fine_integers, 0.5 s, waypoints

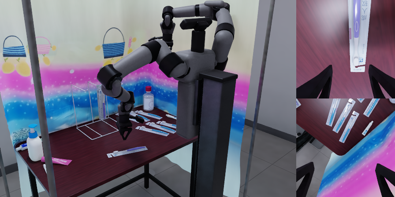R 361 -169 472, 4 0 -100, 67 -74 2, 89. L 289 210 96, 6 3 -100, -94 35 -5, 52. Camera -844 991 811, 72 -61 -34, -65 -76 0
36137,-16925,47168,29237,11233,554,8902,28866,21001,9567,-17511,25240,-182,5150

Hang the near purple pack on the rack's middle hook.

36137,-16925,47168,29237,11233,554,8901,27481,21959,5352,-18614,25321,82,5095
